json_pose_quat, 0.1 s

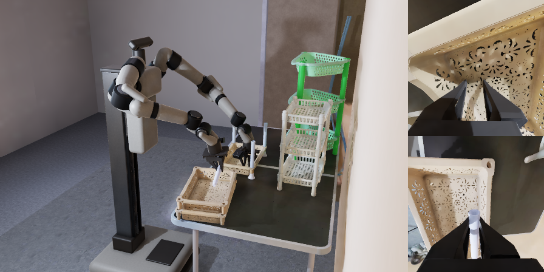R 468 -226 148, 17 19 -97, 98 10 19, 15. L 503 118 19, -1 -4 -100, -95 31 -1, 33. Camera 918 -1653 842, -32 88 -34, 94 34 0
{"right": {"position": [0.468, -0.226, 0.148], "rotation": [0.000, -0.660, -0.741, -0.126], "gripper": 0.015}, "left": {"position": [0.503, 0.118, 0.019], "rotation": [0.016, 0.586, -0.810, 0.015], "gripper": 0.033}}

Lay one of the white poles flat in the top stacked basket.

{"right": {"position": [0.478, -0.249, 0.133], "rotation": [-0.038, -0.652, -0.752, -0.088], "gripper": 0.000}, "left": {"position": [0.498, 0.120, 0.007], "rotation": [0.018, 0.587, -0.809, 0.016]}}
